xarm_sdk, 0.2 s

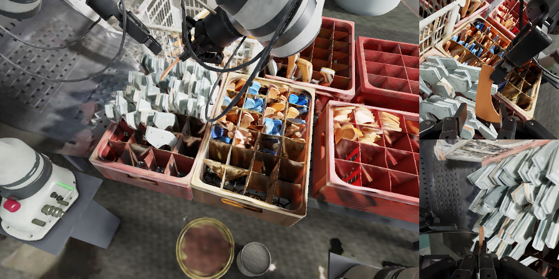R 353 128 331, 0 71 -71, -1 -71 -71, 4. L 347 203 342, 0 -70 -71, -78 -45 44, 47. Camera -98 -78 718, 51 16 -85, 30 -95 0
right.set_servo_cartesian([353.1, 128.4, 330.6, -135.1, 0.3, -0.1])
right.set_gripper_position(36)
left.set_servo_cartesian([346.7, 203.2, 342.3, 148.0, -32.9, -41.3])
left.set_gripper_position(457)

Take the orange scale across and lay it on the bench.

right.set_servo_cartesian([353.2, 128.1, 330.6, -135.1, 0.3, -0.1])
right.set_gripper_position(2)
left.set_servo_cartesian([347.9, 200.9, 341.0, 148.1, -33.0, -41.4])
left.set_gripper_position(465)
